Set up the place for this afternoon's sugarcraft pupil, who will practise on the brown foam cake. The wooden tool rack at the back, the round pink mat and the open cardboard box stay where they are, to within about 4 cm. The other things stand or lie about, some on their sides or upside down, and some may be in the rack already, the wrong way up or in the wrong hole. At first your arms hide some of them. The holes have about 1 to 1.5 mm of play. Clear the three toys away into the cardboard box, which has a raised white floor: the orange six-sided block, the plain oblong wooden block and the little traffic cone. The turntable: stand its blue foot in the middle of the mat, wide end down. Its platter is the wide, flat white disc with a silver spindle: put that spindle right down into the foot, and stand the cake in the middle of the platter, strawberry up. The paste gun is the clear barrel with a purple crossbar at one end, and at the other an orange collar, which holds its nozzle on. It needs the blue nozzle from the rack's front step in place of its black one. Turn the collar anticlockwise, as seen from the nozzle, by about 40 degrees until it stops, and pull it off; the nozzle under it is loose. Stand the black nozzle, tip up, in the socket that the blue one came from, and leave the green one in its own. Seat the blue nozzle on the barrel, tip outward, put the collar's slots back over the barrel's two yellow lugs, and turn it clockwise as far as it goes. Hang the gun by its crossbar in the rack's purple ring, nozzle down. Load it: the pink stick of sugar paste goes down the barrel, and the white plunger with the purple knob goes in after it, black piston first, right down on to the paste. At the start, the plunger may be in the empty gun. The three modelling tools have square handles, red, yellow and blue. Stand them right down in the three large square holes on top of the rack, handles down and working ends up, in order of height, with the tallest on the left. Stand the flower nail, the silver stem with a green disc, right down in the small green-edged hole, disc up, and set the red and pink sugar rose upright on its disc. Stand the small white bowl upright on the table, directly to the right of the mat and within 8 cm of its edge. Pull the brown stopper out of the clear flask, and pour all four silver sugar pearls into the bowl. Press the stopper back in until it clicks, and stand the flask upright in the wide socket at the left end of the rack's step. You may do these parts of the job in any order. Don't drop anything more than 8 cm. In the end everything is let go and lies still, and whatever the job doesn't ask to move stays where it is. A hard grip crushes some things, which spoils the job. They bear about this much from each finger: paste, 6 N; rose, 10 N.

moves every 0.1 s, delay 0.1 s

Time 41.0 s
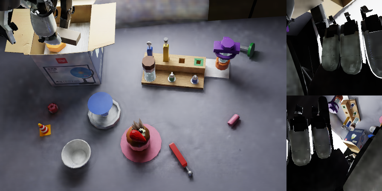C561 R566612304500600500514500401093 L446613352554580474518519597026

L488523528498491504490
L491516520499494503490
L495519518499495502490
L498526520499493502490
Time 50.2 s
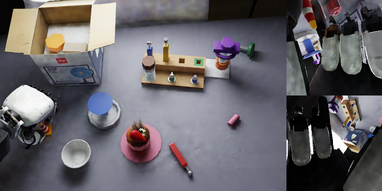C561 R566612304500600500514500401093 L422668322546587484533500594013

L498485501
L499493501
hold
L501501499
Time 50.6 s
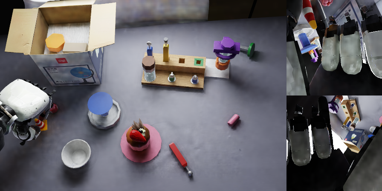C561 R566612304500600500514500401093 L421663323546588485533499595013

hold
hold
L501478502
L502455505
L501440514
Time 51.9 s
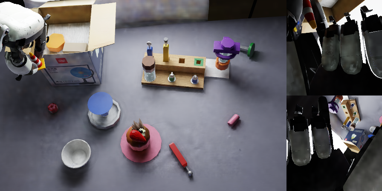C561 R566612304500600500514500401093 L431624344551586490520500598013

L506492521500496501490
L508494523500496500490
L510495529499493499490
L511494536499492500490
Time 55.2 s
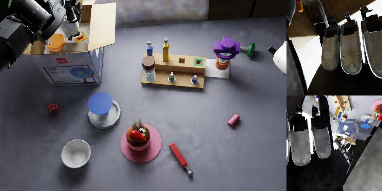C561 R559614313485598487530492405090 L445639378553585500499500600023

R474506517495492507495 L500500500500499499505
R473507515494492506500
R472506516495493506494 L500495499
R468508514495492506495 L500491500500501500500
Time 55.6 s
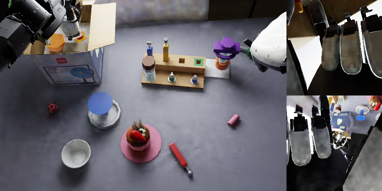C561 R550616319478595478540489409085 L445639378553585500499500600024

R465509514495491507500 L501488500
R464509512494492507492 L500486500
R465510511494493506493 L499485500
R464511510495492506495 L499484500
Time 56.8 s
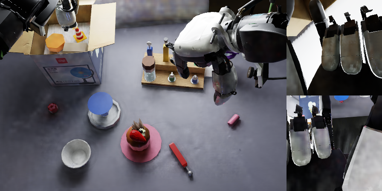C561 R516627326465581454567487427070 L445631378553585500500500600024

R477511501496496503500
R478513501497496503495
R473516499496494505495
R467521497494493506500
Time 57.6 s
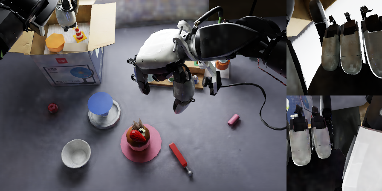C561 R496637325463570439580491441065 L445631378553585500500500600024

R474529489493492506500
R477529487493491506500
R481528487493492505500
R489520492496495502500
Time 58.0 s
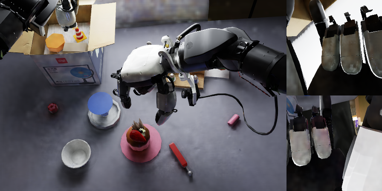C561 R486646321463561430587496450065 L445631378553585500500500600024

R493517492497496502500
R494515491497496503500
R496515492496497503500
R498514492497497502500
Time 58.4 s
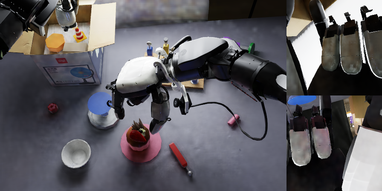C561 R483651318464556425590498456065 L445631378553585500500500600024

R498511494498497501500
R498509495498498501500
R497507496498498502500
R498508496498498502500
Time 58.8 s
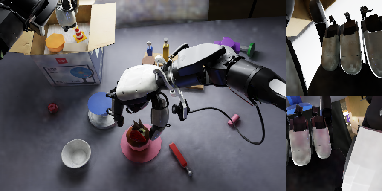C561 R482655316466553422591499459065 L445631378553585500500500600024

R498508496
R498507496499499500500
R498504498
R499502499
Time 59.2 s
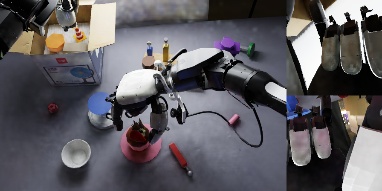C561 R481657314466551421592499460065 L445631378553585500500500600024

hold
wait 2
R501508501
R502515502499500499500
R502520501
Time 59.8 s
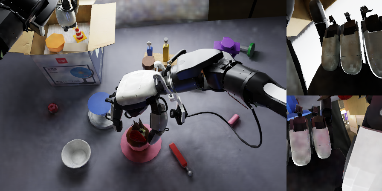C561 R481659315466551421592500461065 L445631378553585500500500600024

R501520500
R499514499
R499508499
R499503500499500500477
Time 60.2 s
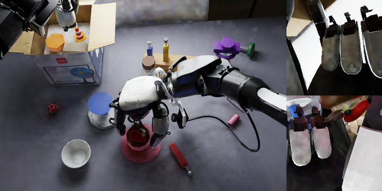C561 R482665315467551420592498461065 L445631378553585500500500600024

R500501500499500500477
R500501500500500500484
R500501500500500500493
R500500500500500500493
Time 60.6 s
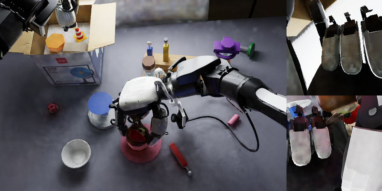C561 R482666315467550420592498461050 L445631378553585500500500600024

R500500500500500500493
R499496500
R499492501
R499485501
R500479502
R500483502
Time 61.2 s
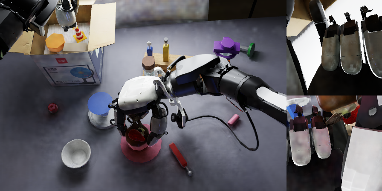C561 R482663314468550420592497461050 L445631378553585500500500600024

R500491502
R501497501
hold
hold
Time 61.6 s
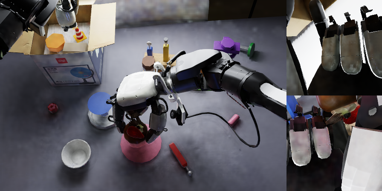C561 R481660315467550420592498461050 L445631378553585500500500600024

R508497499502504494490
R515495496504508487490
R519490495508511487490
R518487495511513490490
R521488493512514495490
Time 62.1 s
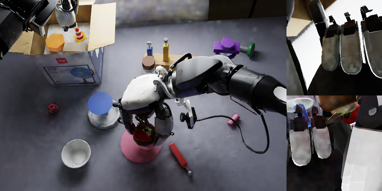C561 R488660313468560427585484450050 L445631378553585500500500600024

R523490491513514498490
R527492490513515501490
R528494489514514505490
R533495487514514506490
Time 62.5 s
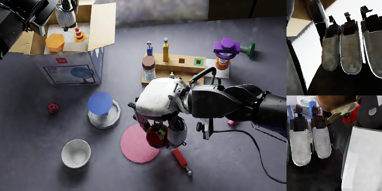C561 R496657311458573446573493433050 L445631378553585500500500600024

R526498492508507506490
R528498492508505509490
R533500493509498512490
R542503490507493512490
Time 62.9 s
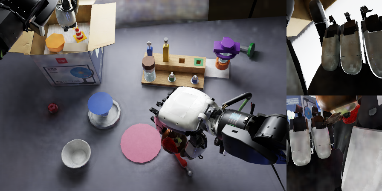C561 R504656307445574460567511427050 L445631378553585500500500600024

R535504495504496507490
R530504500503493505490
R526503497502485506490
R526504499500482505490
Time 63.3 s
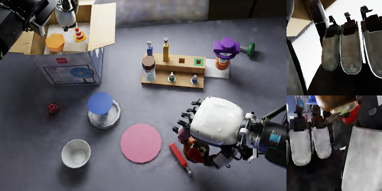C561 R515657302443569456574522437050 L445631378553585500500500600024

R526505503498483503490
R521505504497483501490
R518505503496482500490
R515505504496482499490
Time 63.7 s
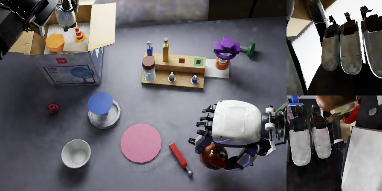C561 R525660299455565439588520457050 L445631378553585500500500600024

R512505504495483498490
R510505504493484496490
R509505503492484495490
R506505504493486494490
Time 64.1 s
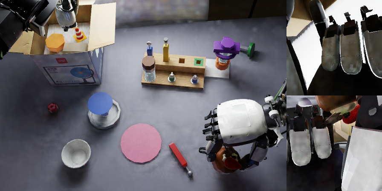C561 R532662298476560423597511478050 L445631378553585500500500600025

R504504503493488494490
R501502503495491496490
R498504503497495499490
R498506502499497500490
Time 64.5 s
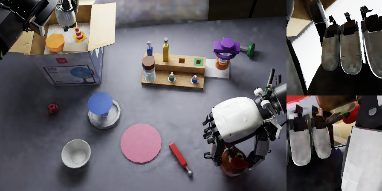C561 R535664298493554416600502492050 L445631378553585500500500600025

R500508500499497499490
R500507499498497498490
R501507499498498498490
R499504500
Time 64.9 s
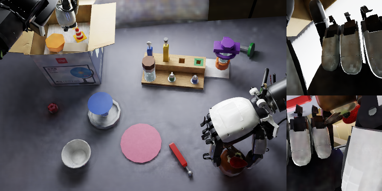C561 R535666298496552415600500495050 L445631378553585500500500600025

R499502500
R499502500
hold
hold
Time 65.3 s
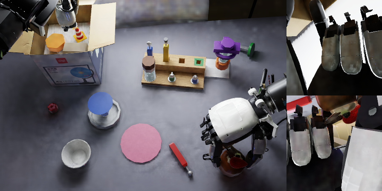C561 R535666298497552414600500496050 L445631378553585500500500600025

hold
hold
R500503500
R500506501501500500490
R500506502
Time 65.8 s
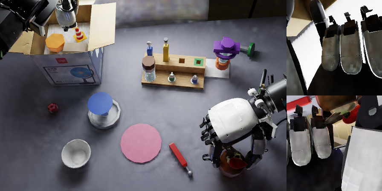C561 R535667298496551414600500496050 L445631378553585500500500600025

R500506501
R500505501
R500505501
R500505501
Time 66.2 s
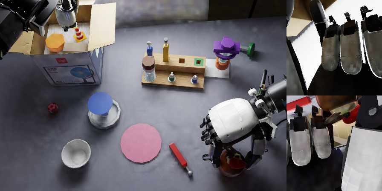C561 R535667298496551414600501496050 L445631378553585500500500600025

R500505501
R500505501
R500505501
R500504501
R499504501
R500504501
R500504501
R500504501
R500504501
R500504501
R500504501
R500504501501500499521
R500504501501500499521
R500504501501500499514
R500496499498501500508
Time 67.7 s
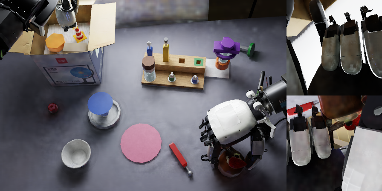C561 R535669299497553415600499496058 L445631378553585500500500600025

R501495498498500501506
R501495499499500501505
R501496500
R500497501
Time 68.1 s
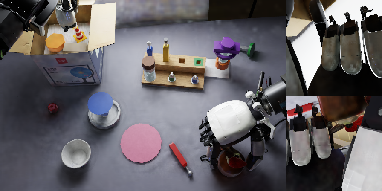C561 R535670298497552415600499496062 L445631378553585500500500600025

R500491503
R501486504499500501500
R500479509
R500476512
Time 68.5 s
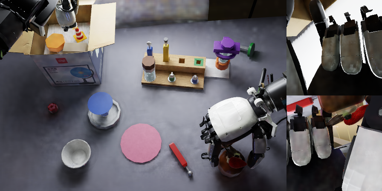C561 R535666299497551414600499496062 L445631378553585500500500600025

R500483510
R500492506
R501499501
hold
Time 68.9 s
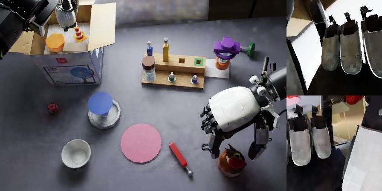C561 R535661301496551414600500496062 L445631378553585500500500600025

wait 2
R499500509507502504500
R499500518514505508500
R500498521516507509500
R501498519516506507500
R499497518516506507496
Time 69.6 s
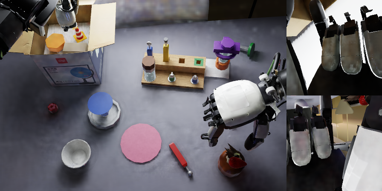C561 R534660309486566426599512492062 L445631378553585500500500600025

R496496518517506507500
R495495516517506507500
R493495515516505506500
R491494514516505506500
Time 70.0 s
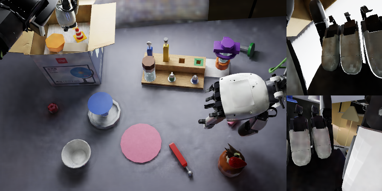C561 R532658317473580447596525489062 L445631378553585500500500600025

R488494514516506506500
R486493512516506506494
R484494510516506505494
R481492509516506504493
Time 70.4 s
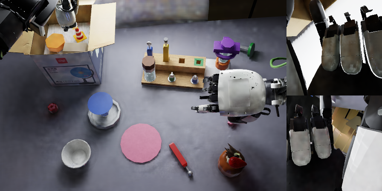C561 R527655325462588472592536489060 L445631378553585500500500600025

R479492508516506504500
R475491508516506504494
R472491507515507504500
R469491506515507503494
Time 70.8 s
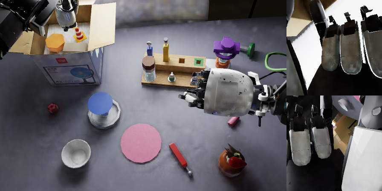C561 R519650331456590501589544490054 L445631378553585500500500600025

R466492505515507501500
R462494505515507499494
R459494505515507499495
R459497505514506496493
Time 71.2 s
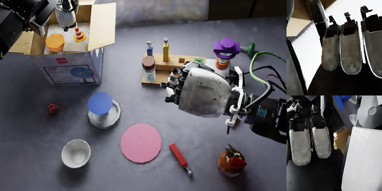C561 R509646338459586529588546489049 L445631378553585500500500600025

R459500505513505494494
R462503507512504491500
R465506509512504490500
R470510511511504487500
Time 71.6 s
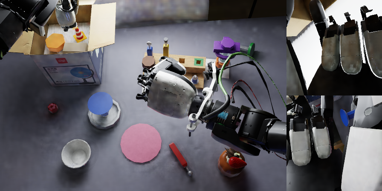C561 R498645344473581551592537489043 L445631378553585500500500600025

R473513513509503486500
R479516514508503486500
R484516514507502487500
R488515510504501490500
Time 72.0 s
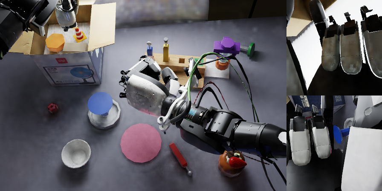C561 R492649350493577564597520487043 L445631378553585500500500600025

R492512508503501492500
R495510507503501493500
R496509506502501494500
R496508505501501496500
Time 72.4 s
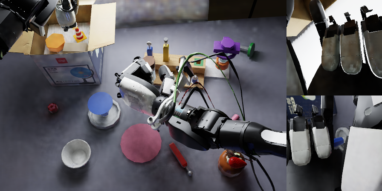C561 R490653354503573568599509486043 L445631378553585500500500600025

R497507504501500496500
R497506504501500496500
R498507504501501496500
R497506503501501497500
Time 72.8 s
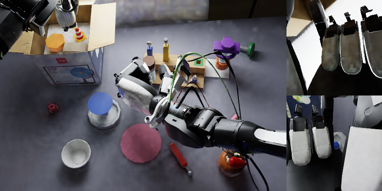C561 R490655356508572569599503485043 L445631378553585500500500600025

R497504501
R497502499
R498501499
hold
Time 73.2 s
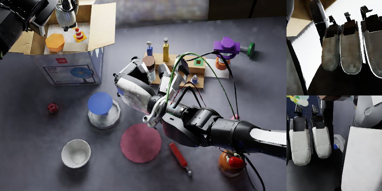C561 R490656357510571570599502484043 L445631378553585500500500600025

R498501499
hold
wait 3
R500506502500499500500
R500513503
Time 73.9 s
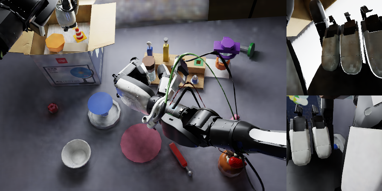C561 R489656357510571569599502485043 L445631378553585500500500600025

R502517504500499500500
R502519504500498499500
R501514503
R501508502
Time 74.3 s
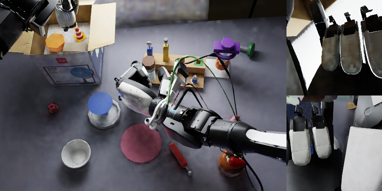C561 R489662358509571569599501487043 L445631378553585500500500600025

R500503501500500501477
R499501500500500501477
R500501500500500500483
R500501499500500500495
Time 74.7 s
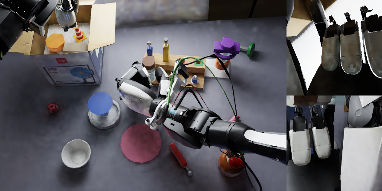C561 R489663358508571570599501487027 L445631378553585500500500600025

R500500499500500500495
R500500499500500500495
R500495500500500500505
R500490501
